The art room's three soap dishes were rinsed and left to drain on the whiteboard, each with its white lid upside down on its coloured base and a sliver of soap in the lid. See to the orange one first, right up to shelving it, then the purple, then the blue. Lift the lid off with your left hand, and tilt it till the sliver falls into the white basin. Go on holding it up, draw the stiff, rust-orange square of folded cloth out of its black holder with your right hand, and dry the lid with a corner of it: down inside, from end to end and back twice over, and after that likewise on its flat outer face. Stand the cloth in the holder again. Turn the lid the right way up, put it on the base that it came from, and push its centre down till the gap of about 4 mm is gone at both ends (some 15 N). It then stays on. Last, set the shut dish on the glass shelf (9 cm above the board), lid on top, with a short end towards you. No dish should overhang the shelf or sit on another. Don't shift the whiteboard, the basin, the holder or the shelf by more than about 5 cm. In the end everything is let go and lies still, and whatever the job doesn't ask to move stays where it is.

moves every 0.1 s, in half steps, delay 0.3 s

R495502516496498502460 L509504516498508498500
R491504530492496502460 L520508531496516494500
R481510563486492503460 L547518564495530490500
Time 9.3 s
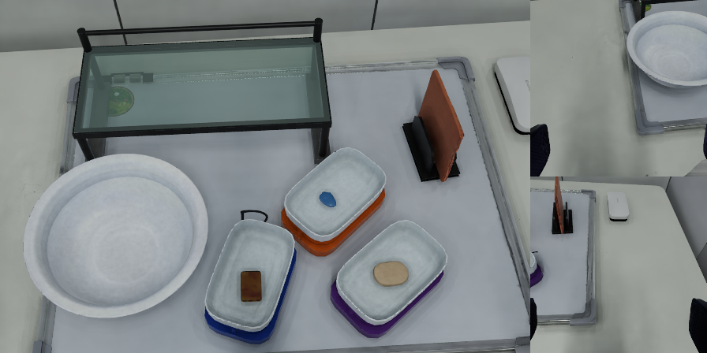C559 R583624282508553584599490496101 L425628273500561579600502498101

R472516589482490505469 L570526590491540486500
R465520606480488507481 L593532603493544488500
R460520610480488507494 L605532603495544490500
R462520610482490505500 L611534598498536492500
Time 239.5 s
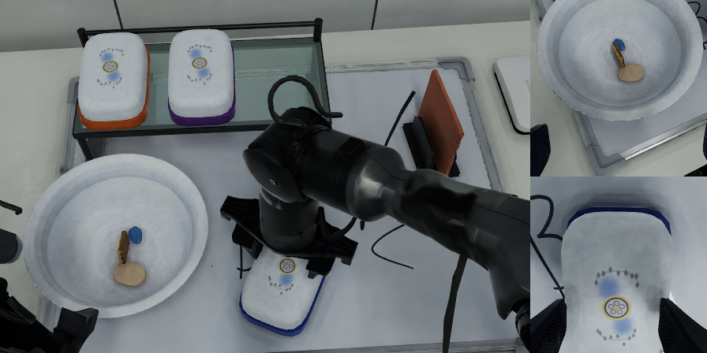C559 R503666322500600501592500461057 L445640301519583552594500466100

R498500502500500502492
R498500500500500500492
R498500500500500500492
R498500500500500500492
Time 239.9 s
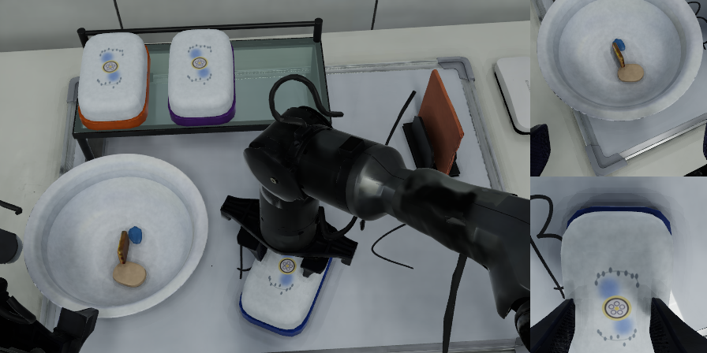C559 R503666322499600500592501460045 L445640301519583552594500466100

R500500500500500500492
R500500500500500500492
R500500500500500500492
R500500500500500500492
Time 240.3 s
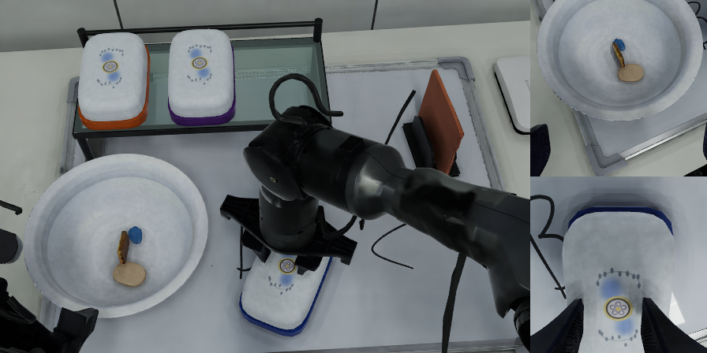C559 R503666322499600500592501461033 L445640301519583552594500466100

R500500500500500500492
R500500500500500500492
R500500500500500500492
R500500500500500500492
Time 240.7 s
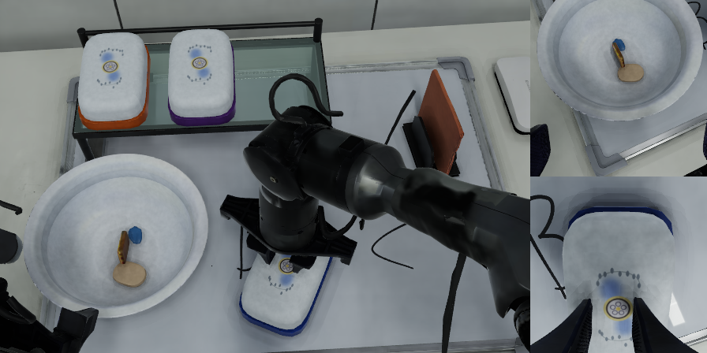C559 R503666322499600500592501461022 L445640301519583552594500466100

R500500500500500500493
R500500500500500500494
hold
hold
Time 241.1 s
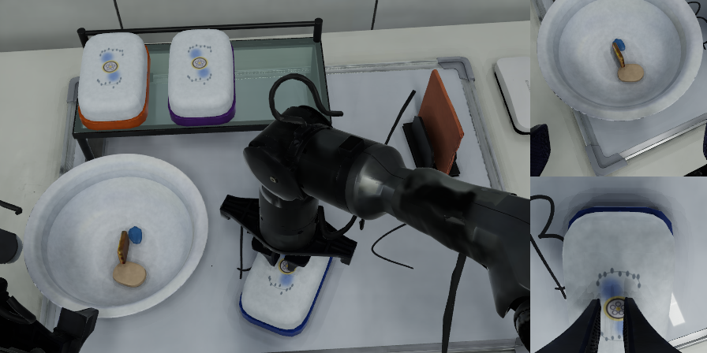C559 R503666322499600500592501461010 L445640301519583552594500466100

hold
hold
R500506500
R500510500
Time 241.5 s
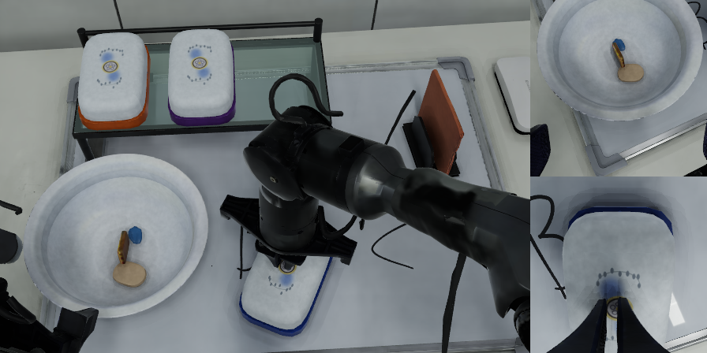C559 R503666322499600500592501461005 L445640301519583552594500466100

R502520498
R504528496498500498500
R510536491494500496500
R513540487492500492500
R519550483491500490500
R523558479489500487500
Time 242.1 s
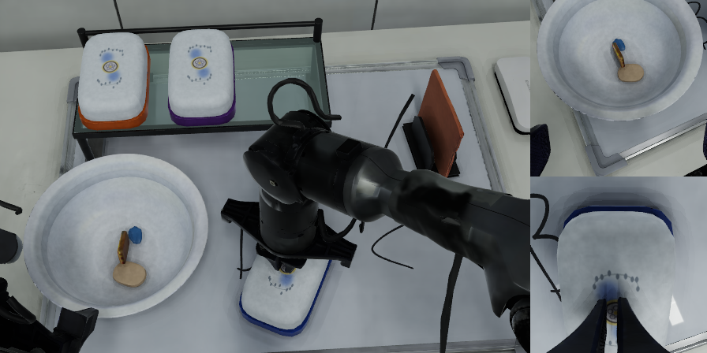C559 R503668322500600500592500461005 L445640301519583552594500466100

R521550479491500490500
R525558477489500487500
R527562473487500485500
R527564473487500485500
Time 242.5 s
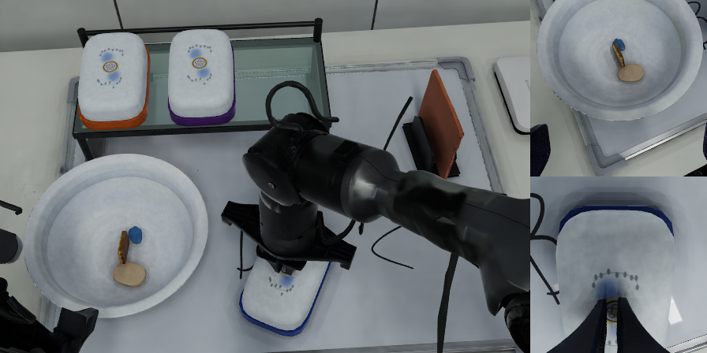C559 R503669322501600499592499461005 L445640301519583552594500466100

R529568471485500483500
R532574470485500483500
R534578468483500481500
R536580466483500481500
R536580466483500481500
R536580466483500481500
R536578466483500481500
R536578466483500481500
R536580466483500481500
R536578466483500481500
R536578466483500481500
R536580466483500481500
R532570470485500483500
R527562473487500485500
R517540483492500492500
R508520492496500496500
R502500498500500500500
R500482500504500502500
R500468498514500499500
R500456496522502497500
R502458492537502490540
R504468490547502484540
R502486492549500480540
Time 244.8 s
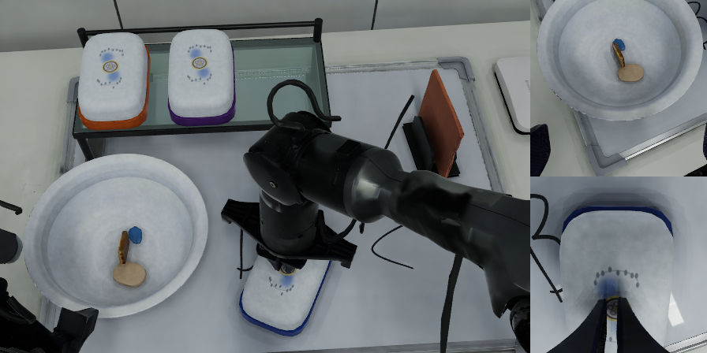C559 R503666321501600503592501460005 L445640301519583552594500466100

R498496496549500480540
R496504498543500484540
R496510500539500486532
R496514502529500489516
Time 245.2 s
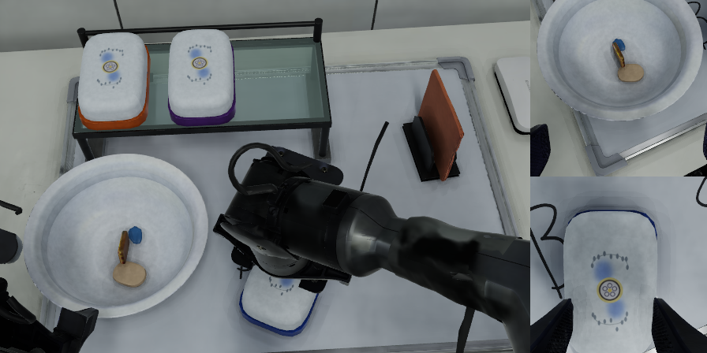C559 R504663319512596526592499460067 L445640301519583552594500466100

R498518502520500491505
R500516502514500495500
R500512502510498497500
R500508502506498496500
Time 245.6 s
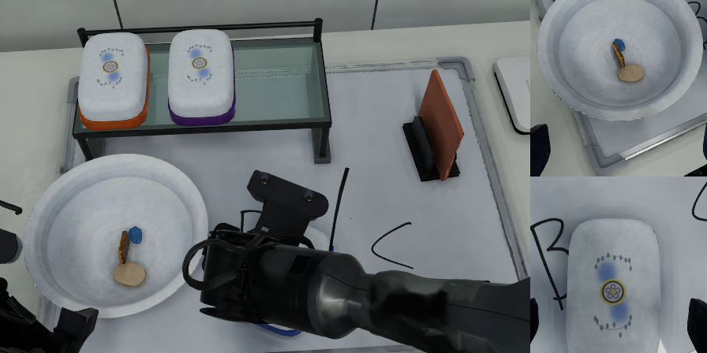C559 R502664318518589542592500460099 L445640301519583552594500466100

R500506502
hold
hold
hold
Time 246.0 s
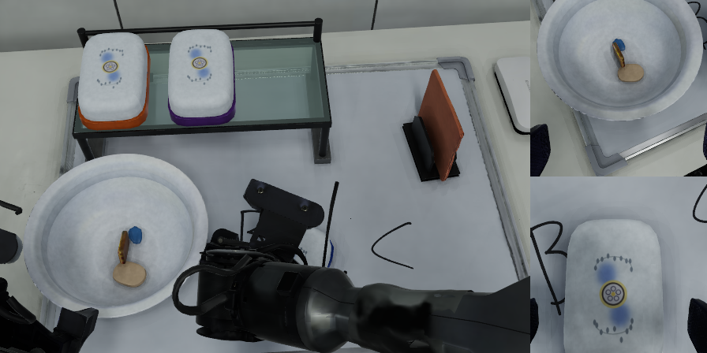C559 R503666319519588544591500459099 L445640301519583552594500466100

hold
hold
hold
hold
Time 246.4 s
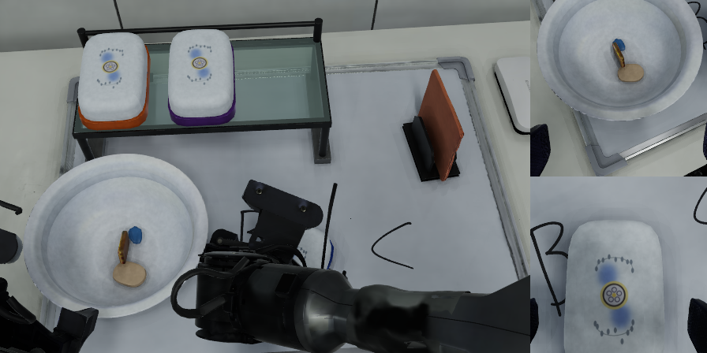C559 R503666319520587545592500460099 L445640301519583552594500466100

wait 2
R500506500
R500514500
R500532502
R500544502
R500548504
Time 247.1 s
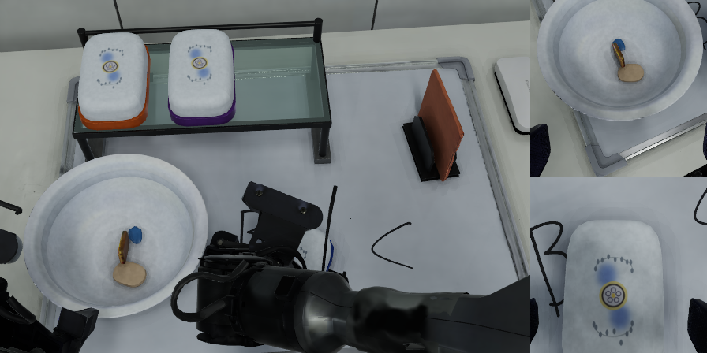C559 R503667319520587545592500460099 L445640301519583552594500466100

R500546504
R500532506
R500520504
R502508504
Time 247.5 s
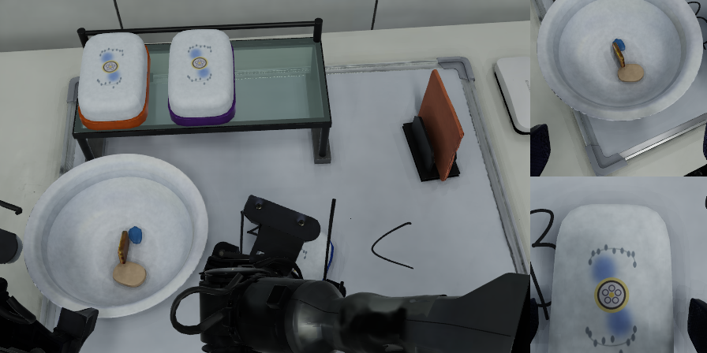C559 R503674319520587545592499461099 L445640301519583552594500466100

R502502504
R502500504
R502500502
R502500502500502500495
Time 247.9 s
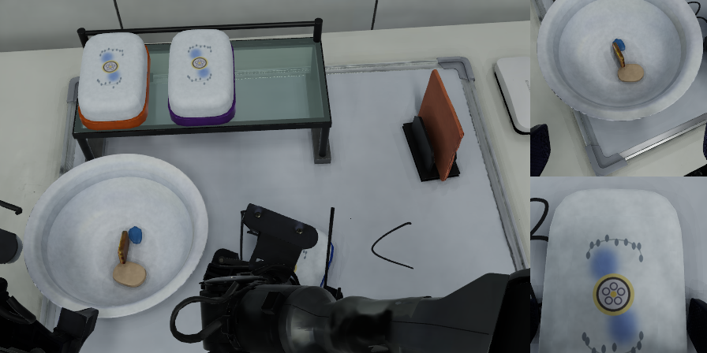C559 R502677319519587546592500461099 L445640301519583552594500466100

R502498504500502500495
R502500504500500500490
R502498502500500500490
R502498502500500500490
R502498502500500500490
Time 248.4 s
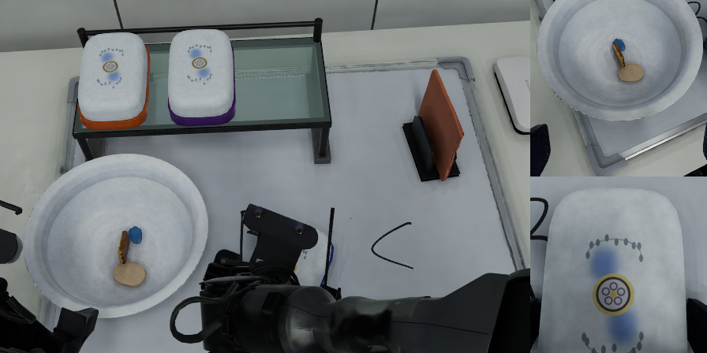C559 R502677319519587546592500461091 L445640301519583552594500466100

R500498502500500500490
R500498500500500502495
R500500500500500502495
R500500500500500502495
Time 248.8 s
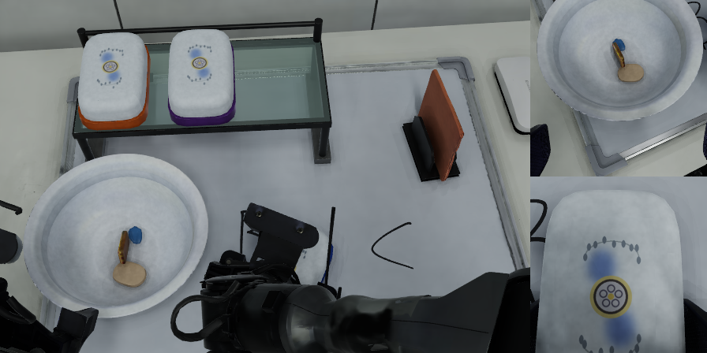C559 R503677319520587546592500461083 L445640301519583552594500466100

R500500500500500500505
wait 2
R500486500
R500474502
R503444518502496500500
R504416534502492500500
R507394562504486498500
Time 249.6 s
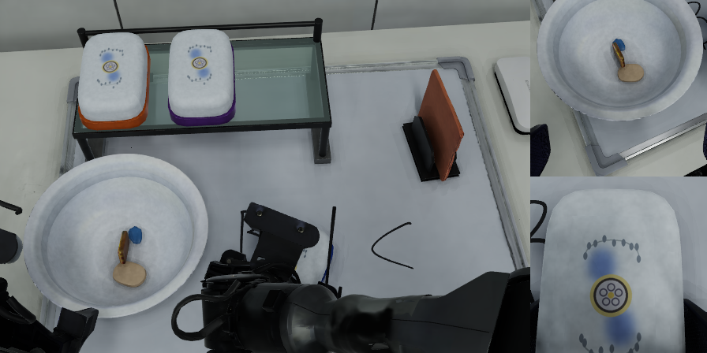C559 R503677319519587546592500461083 L445640301519583552594500466100

R508384582506480498500
R511390599504476496500
R513398607504474496500
R511420601500476496500
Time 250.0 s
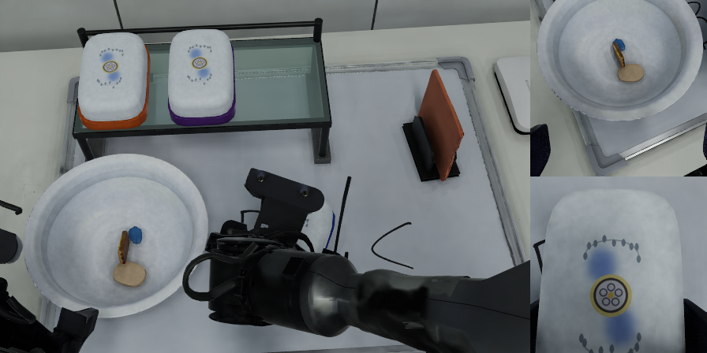C559 R503663328516586548595501468083 L445640301519583552594500466100

R507440590498478498500
R504456582496480498500
R499478554496486498500
R497486554496486498500
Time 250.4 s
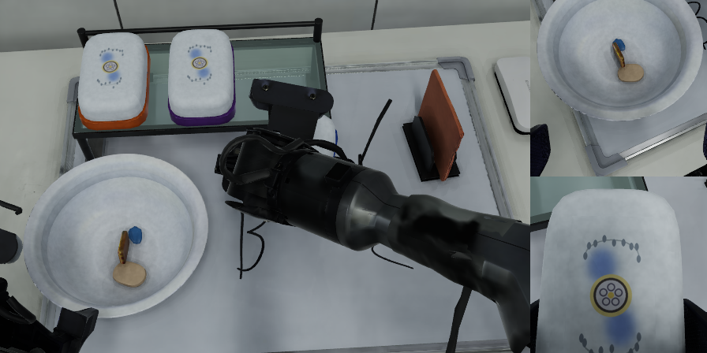C559 R506650346510585552598500480083 L445640301519583552594500466100

R497486564496484500500
R493484568496482500500
R494486574496480502500
R492488574496480502500
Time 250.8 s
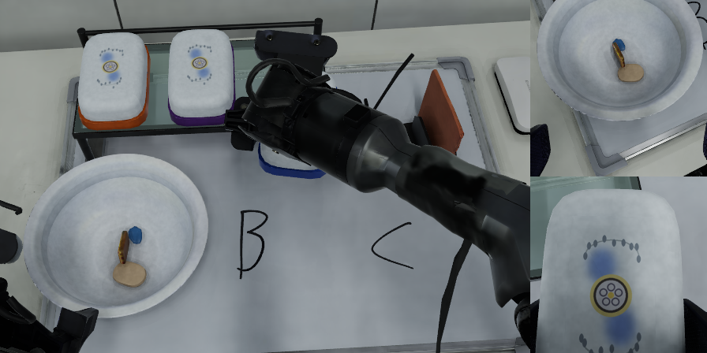C559 R507648357507586550599498488083 L445640301519583552594500466100

R489492566498480502500
R487492553498482504500
R486500539500486504500
R486508531500490504500
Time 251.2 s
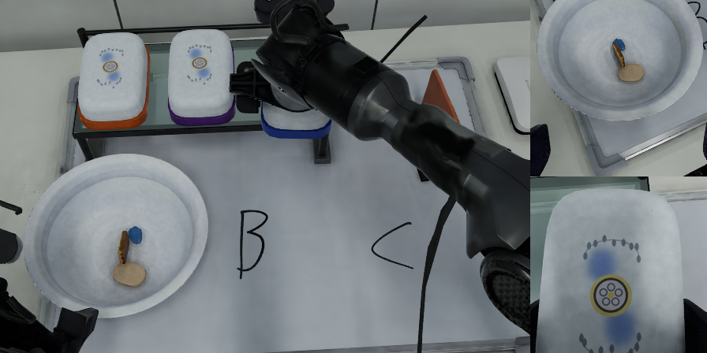C559 R507648370502587549600499498083 L445640301519583552594500466100

R487504517500494504500
R487506511
R486506509
R485504511504498504500
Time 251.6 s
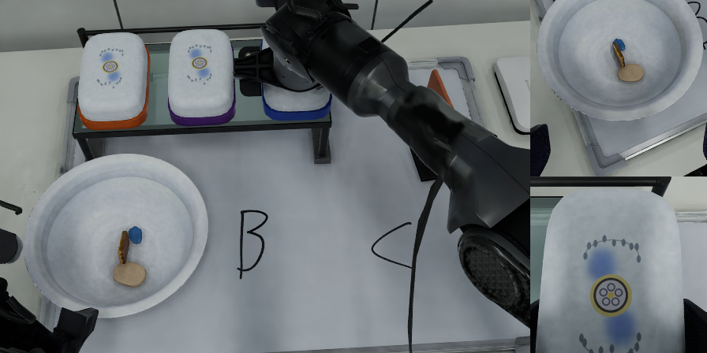C559 R507651375500588547600499503083 L445640301519583552594500466100

R485502511504498504500
R485502511504498504500
R487500513506498504500
R487502513504498504500
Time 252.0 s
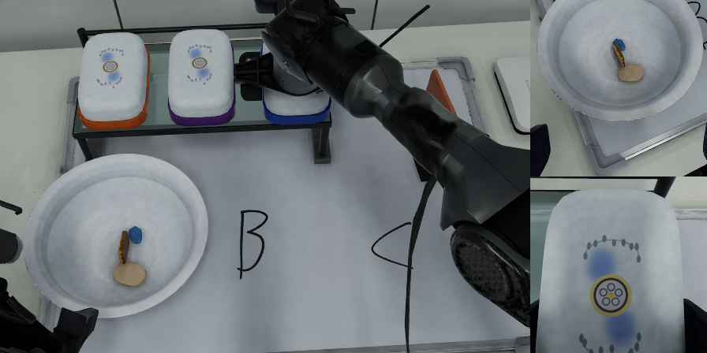C559 R507654376500589546600498503083 L445640301519583552594500466100

R489504511
R492504510
R492504508
R492502506
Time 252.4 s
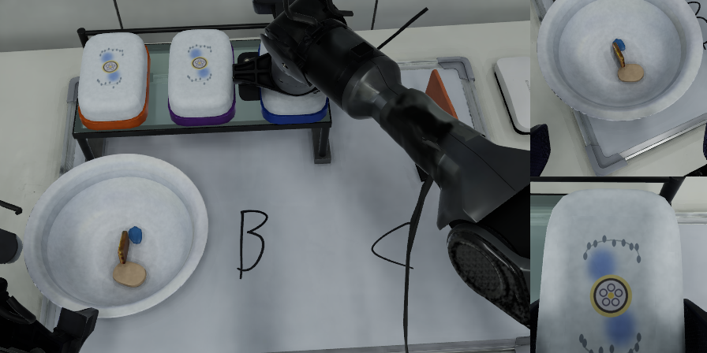C559 R506654377499588548600499504083 L445640301519583552594500466100

R492502504
R492502502
R492502502
R494502502
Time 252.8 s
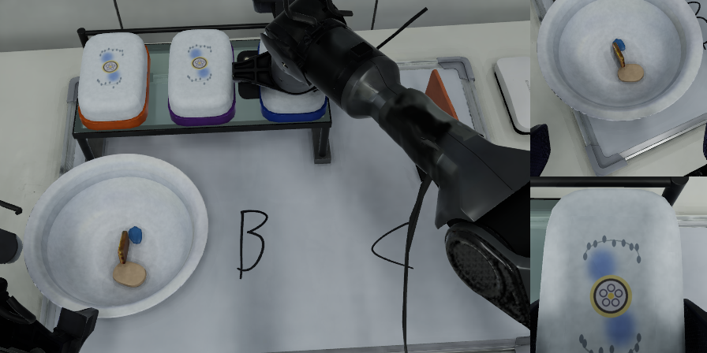C559 R506655378498588548600500504083 L445640301519583552594500466100

R494502500
R496502500
R496502500
hold
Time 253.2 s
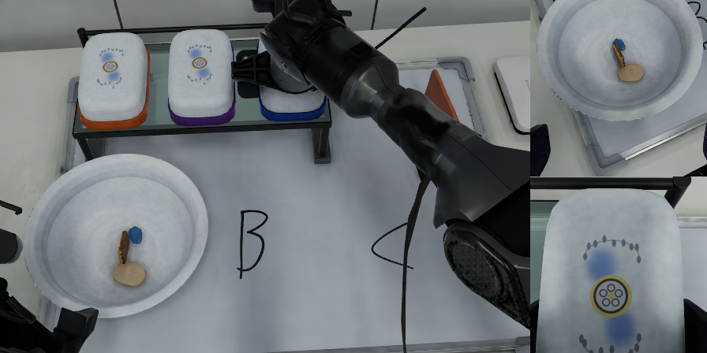C559 R505655378498588548600500504083 L445640301519583552594500466100

hold
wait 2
R498500498500500502514
R498500498500500502514
R500500498500500500509
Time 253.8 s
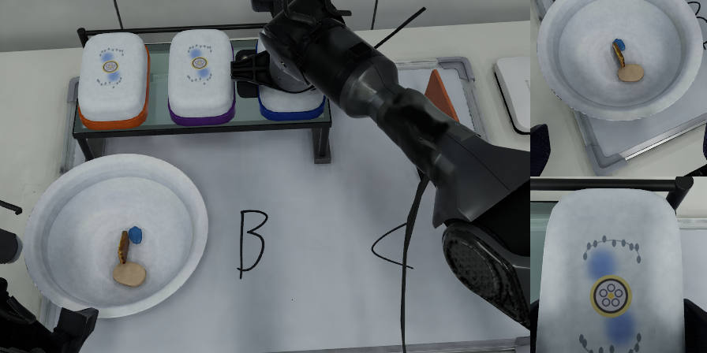C559 R505655379498588548600500504083 L445640301519583552594500466100

hold
hold
R504498500
R504486496
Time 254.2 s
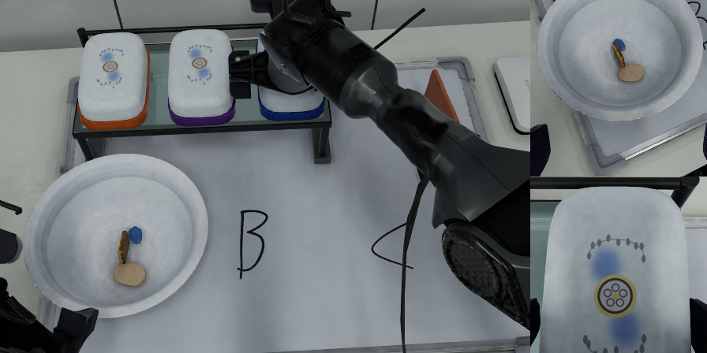C559 R505655378497588548600501505096 L445640301519583552594500466100

R502474490
R505450480
R507428472
R510420462
R512420457
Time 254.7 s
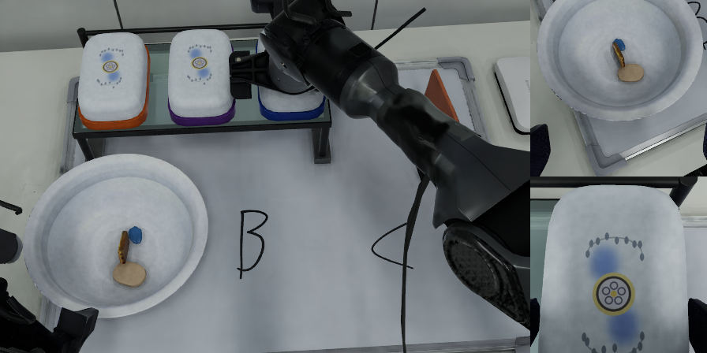C559 R505653378497588548600501504096 L445640301519583552594500466100

R533438442498494500500
R554460429496492500500
R574476414496488500500
R585480408500488502500
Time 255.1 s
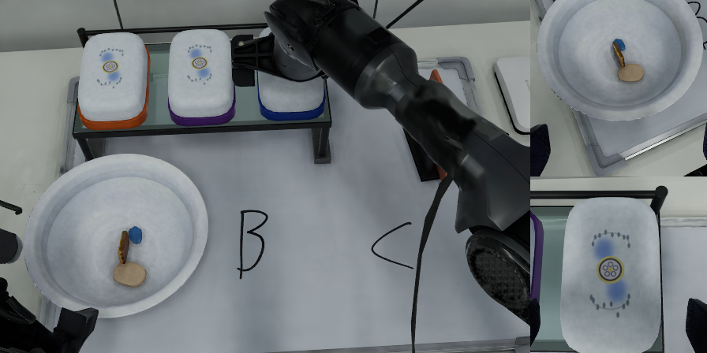C559 R507641371497588548600501504096 L445640301519583552594500466100

R595482403504488504500
R597482399506488506500
R595484397506488506500
R595484397508488504500
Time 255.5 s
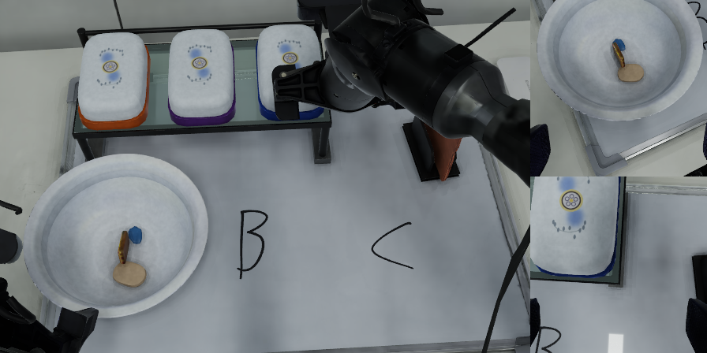C559 R521639355495589545599500510096 L445640301519583552594500466100

R593486399508488504500
R591486398510488504500
R583488404510490502500
R579490408512492503500
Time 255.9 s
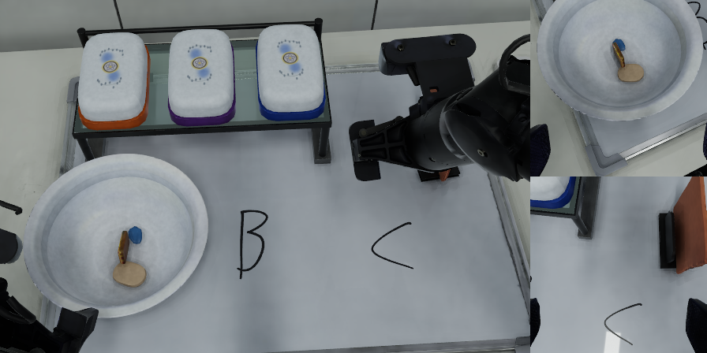C559 R538637337491588547599502516096 L445640301519583552594500466100

R568492419510494501500
R562494429510494501500
R549496440508496500500
R543498448508496498500
